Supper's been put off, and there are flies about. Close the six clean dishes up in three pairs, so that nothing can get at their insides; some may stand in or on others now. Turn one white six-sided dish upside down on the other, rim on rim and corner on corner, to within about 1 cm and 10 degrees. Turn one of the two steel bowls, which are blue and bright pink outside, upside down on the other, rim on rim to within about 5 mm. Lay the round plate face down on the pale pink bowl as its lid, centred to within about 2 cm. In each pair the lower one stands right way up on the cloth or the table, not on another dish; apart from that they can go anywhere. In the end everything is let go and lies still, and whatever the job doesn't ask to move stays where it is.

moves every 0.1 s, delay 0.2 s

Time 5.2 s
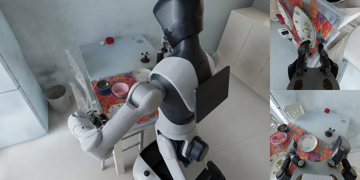C544 R549686567420526554556498583121e620716472 L454750431552568552451573453024e463671341

L507510505e497501504
L506510507e496501505
L507510506
L504507504
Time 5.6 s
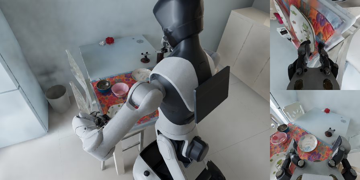C544 R549686567420526554556498583121e620716472 L457755434551567553452574453024e463674342

L503505503499499500493
L503505503499499500493
L504505504500500500495e496498504
L504506504e495497505
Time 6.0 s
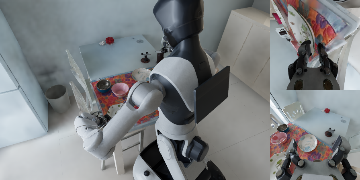C544 R549686567420526554556498583121e620716472 L459758435551568553452573452020e463675344

L502504502
L502503502
L502504503
L501504501500500500484
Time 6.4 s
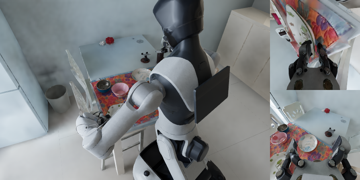C544 R549686567420526554556498583121e620716472 L461759437551568553452574452017e462675345

L500502500500500500484
L499501500500500500493e497497501
L500500500500500500494e497497501
L500500500500500500494
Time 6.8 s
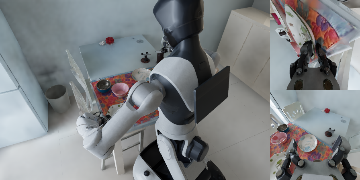C544 R549686567420526554556498583121e620716472 L461760437551568553452574452007e462675345

hold
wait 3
L500494500
L500488500
L501479502499498499494
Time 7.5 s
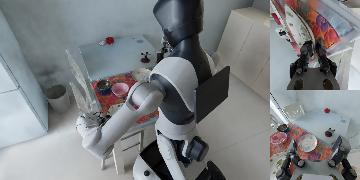C544 R549686567420526554556498583121e620716472 L461760437551568553452574452007e462674345

L503473504497497499494
L506468506495494498494
L509467508493492496494
L511468508491490495494
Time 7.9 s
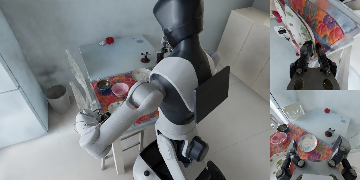C544 R549686567420526554556498583121e620716472 L461752438550569552456572447007e460669343

L512469510489489495494
L513471510489489495494
L513471512490488494494
L512472512490488494494
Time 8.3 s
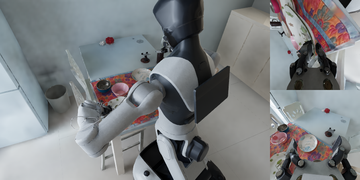C544 R549686567420526554556498583121e620716472 L466740440547574549472565429007e458661341

L512473512491488494494
L512474512492487494494
L513475512492487493494
L514477512492487493494e497500504
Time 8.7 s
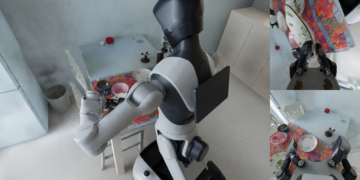C544 R549686567420526554556498583121e620716472 L470730444545577545494553416007e457659341

L513478512493486493494e494495506
L511479511492487494494
L512481510492487493494
L511482510492487494494
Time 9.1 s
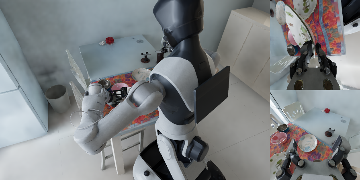C544 R549686567420526554556498583121e620716472 L476722449544578545519541411007e456659343

L511482510492487494494
L512482511492487493494
L512484512493487493494
L512485512493487493494
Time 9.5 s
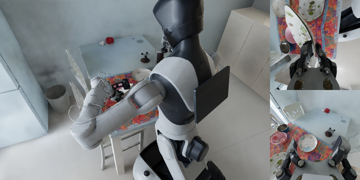C544 R549686567420526554556498583121e620716472 L480715452543579543541525413007e453656347

L513485511492486493494e493498513
R497506499497500498482 L513486511492486493494e493499513
R495511498494500496482 L512487511493487492494
R492518495491500493472 L513488511493488491494
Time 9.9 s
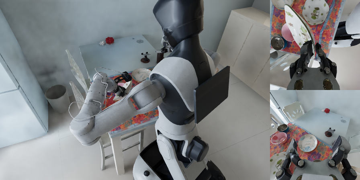C544 R548687567420527554556498583118e620716472 L485710456543580542562508422007e451657351

R490523492488500491481 L513489511493488490494
R490525489487499489472 L513490512494488489494
R492525487487499489481e515492520 L512491511495488488494
R494525485486500490472e521489520 L512492510495488488494
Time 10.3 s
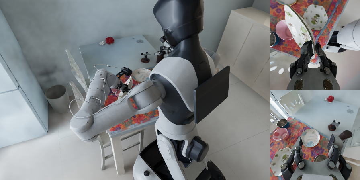C544 R546696564425544549556505582084e621715476 L491706460546578542576489436007e449659356

R497529482486499488481 L511494510494487488494
R498529480486499488473 L512495511494488488494
R498526480487500490482e515489518 L513495511494488488494
R499525480487500490475e521486519 L513496510494488487494
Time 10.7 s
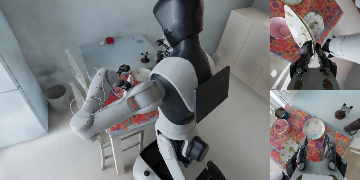C544 R544707557433565537558513580050e626712483 L496703464552573544583470453007e449661359

R503527479488499489484 L513498510495488487494
R503525477488499490478 L512500510494487488495
R504524476488499490485e526476523 L513500509494488488495
R507524477489499490482e525475523 L515499509494489487495
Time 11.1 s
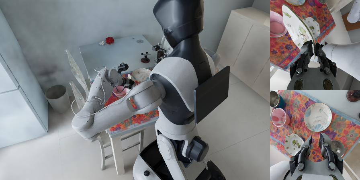C544 R544718549443579523560520577021e631707490 L500702468556568548583451473006e449665361

R508523478489500490490 L514501509494488487495e506517503
R508523476489500490500 L514502510496489486495e507518502
R508522475489499491500e511482515 L515501510497490484495
R509521476490499492500e511482514 L513504510498492483495
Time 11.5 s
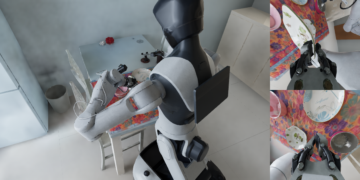C544 R546728539455589509564525573000e639699497 L506703472559562552575435493006e450670363

R510520477490500492500 L513505510499494483495
R511519475490500492500 L513506510500495482495
R510519474490500492500e505488509 L513505510502496481495
R511518475491500492500e506487509 L512508510502497481495
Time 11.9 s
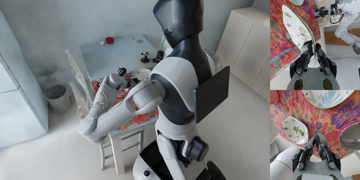C544 R550736528465594494566529569000e642694501 L511704477566548557557418502006e454676363

R512516478493500493500 L512509509501497481495
R507509487496499496500 L508506505500498488495
R505507489497499497500 L509508505501497488495
R505507489496500497500e505486509 L511508508502497484495
